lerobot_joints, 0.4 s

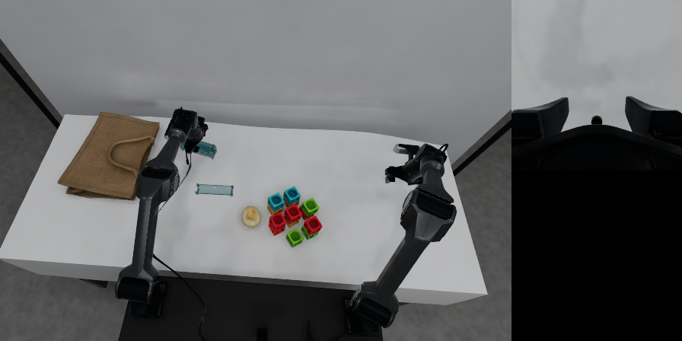R joints -29 129 -97 7 54 -25, 442 -483 133, 17 -1 -99, 5 100 0, 69. L joints -5 151 -133 2 61 -80, 574 259 94, 26 0 -96, -93 25 -26, 63. Camera -121 2 1101, 50 2 -86, 7 -100 2
{"right_j1.pos": -29.0, "right_j2.pos": 128.8, "right_j3.pos": -96.9, "right_j4.pos": 6.7, "right_j5.pos": 53.5, "right_j6.pos": -25.2, "right_grip.pos": 69, "left_j1.pos": -4.7, "left_j2.pos": 151.5, "left_j3.pos": -132.9, "left_j4.pos": 1.6, "left_j5.pos": 61.1, "left_j6.pos": -80.4, "left_grip.pos": 63}

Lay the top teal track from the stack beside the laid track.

{"right_j1.pos": -29.0, "right_j2.pos": 128.8, "right_j3.pos": -96.9, "right_j4.pos": 6.7, "right_j5.pos": 53.5, "right_j6.pos": -25.2, "right_grip.pos": 70, "left_j1.pos": -4.8, "left_j2.pos": 156.2, "left_j3.pos": -138.8, "left_j4.pos": 1.9, "left_j5.pos": 63.5, "left_j6.pos": -79.9, "left_grip.pos": 64}
